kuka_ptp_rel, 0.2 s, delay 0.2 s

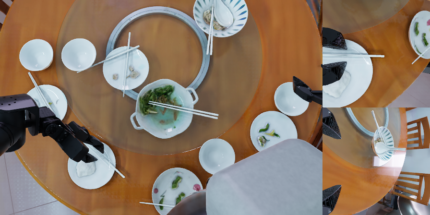R joints 18 -7 -29 -152 18 70 61, 377 -343 215, 79 21 -58, 26 -97 0, 92. L joints 74 114 26 -89 5 -43 -45, 225 331 50, -40 -35 -85, -65 76 0, 24. Camera 169 123 1002, 19 -3 -98, -14 -99 0

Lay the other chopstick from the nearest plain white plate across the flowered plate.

L: PTP_REL {A1 2.14, A2 1.33, A3 0.56, A4 1.62, A5 -0.38, A6 -0.30, A7 1.71}
L: GRIP(22.8)
